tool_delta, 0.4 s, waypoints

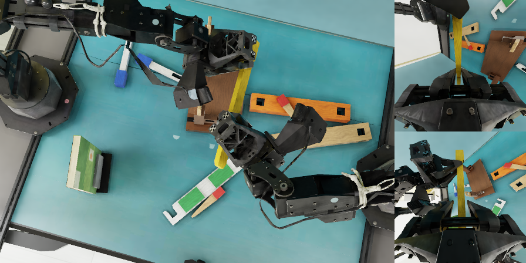R 64 695 187, -30 60 74, 66 69 -30, 38. L 94 713 303, 71 70 -3, -70 71 10, 12. Camera 979, 0 97 23, 100 0 0

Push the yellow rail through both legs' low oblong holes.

R499502502500500500499 L500500500500500500488
